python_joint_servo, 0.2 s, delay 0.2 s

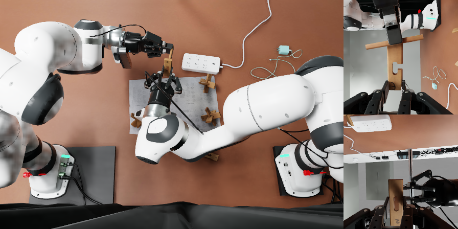R joints 77 25 13 -108 -81 85 -46, 284 33 308, 97 -19 -16, 19 98 1, 27. L joints 88 -24 -116 -133 -119 84 -130, 374 24 310, -18 -98 0, 1 0 -100, 27. Camera -165 29 1102, 33 -1 -94, -1 -100 1
right.servo_j([1.345, 0.432, 0.221, -1.877, -1.418, 1.487, -0.799])
right.gripper.move(0.027)
left.servo_j([1.532, -0.414, -2.031, -2.328, -2.076, 1.464, -2.269])
left.gripper.move(0.027)

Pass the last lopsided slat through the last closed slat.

right.servo_j([1.363, 0.449, 0.202, -1.887, -1.470, 1.438, -0.781])
right.gripper.move(0.000)
left.servo_j([1.529, -0.408, -2.027, -2.332, -2.076, 1.465, -2.271])
left.gripper.move(0.000)
